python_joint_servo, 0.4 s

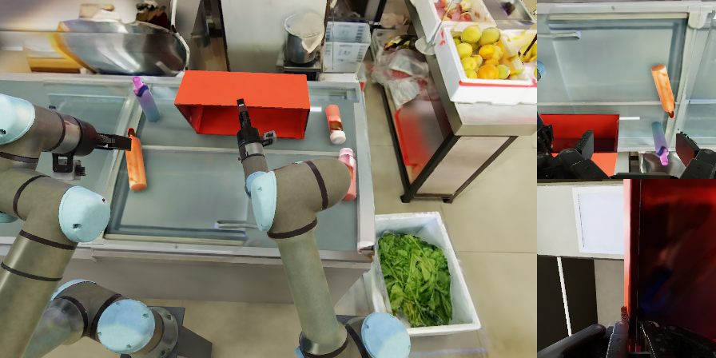R joints 113 -40 95 -245 -98 -93, 692 90 269, 95 26 16, 17 0 -99, 10. L joints 72 -127 111 -104 -83 -14, 372 366 439, 51 -2 -86, 3 100 -1, 87. Camera -90 -43 1056, 53 3 -85, 5 -100 0
right.servo_j([1.974, -0.698, 1.655, -4.275, -1.705, -1.631])
right.gripper.move(0.010)
left.servo_j([1.256, -2.224, 1.943, -1.819, -1.445, -0.241])
left.gripper.move(0.087)

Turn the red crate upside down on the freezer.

right.servo_j([1.997, -0.731, 1.742, -4.284, -1.730, -1.618])
right.gripper.move(0.000)
